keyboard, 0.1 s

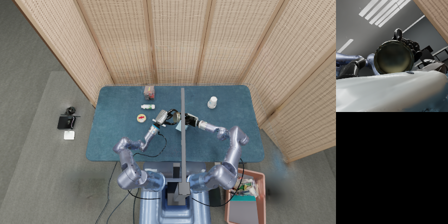R 74 1180 562, -87 -48 -7, -36 53 77, 98, tips -2 76 138, -9 157 140, -21 78 98, -34 85 78, -49 82 69. L 44 1172 561, 97 24 4, 12 -62 77, 73, tips -11 79 134, 0 142 143, 12 80 93, 28 85 80, 45 83 72. Camera 1411, -1 89 46, 100 1 0

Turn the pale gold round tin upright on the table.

R> a3 r1 x1 L> x46
